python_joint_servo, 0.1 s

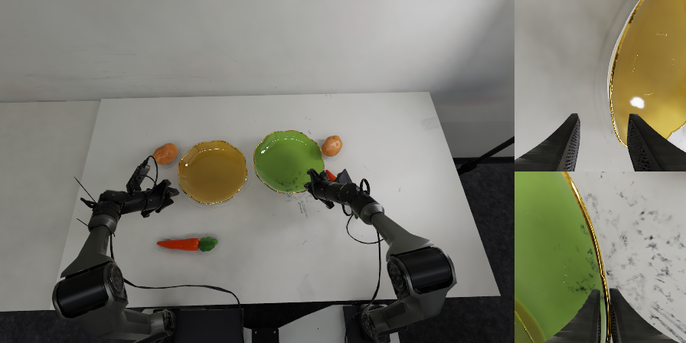R joints 11 104 -56 46 21 24, 402 -160 64, 45 35 -82, -66 -49 -57, 6. L joints 19 102 -58 -50 48 12, 374 296 84, 38 -45 -81, 53 -61 58, 33. Camera 76 28 941, 40 -1 -91, -3 -100 0
right.servo_j([0.192, 1.823, -0.985, 0.808, 0.366, 0.423])
right.gripper.move(0.006)
left.servo_j([0.334, 1.781, -1.015, -0.871, 0.842, 0.204])
left.gripper.move(0.033)

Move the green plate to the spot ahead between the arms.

right.servo_j([0.191, 1.805, -0.992, 0.807, 0.372, 0.425])
right.gripper.move(0.000)
left.gripper.move(0.032)
